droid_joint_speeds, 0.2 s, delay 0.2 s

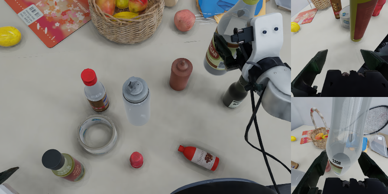R joints -48 -40 -7 -20 74 65 -36, 395 -146 213, 94 16 -31, 17 -99 -2, 63. L joints 27 47 38 -3 -20 -7 -65, 178 292 54, 65 -48 -59, -70 -68 -22, 82. Camera 99 58 668, 37 -4 -93, -12 -99 0

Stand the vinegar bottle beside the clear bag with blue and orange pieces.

[-0.25, 0.37, 0.33, 0.86, -0.75, -0.65, -0.13, 0.36, 0.00, 0.00, 0.00, 0.00, 0.00, 0.00, 0.00, 0.00]
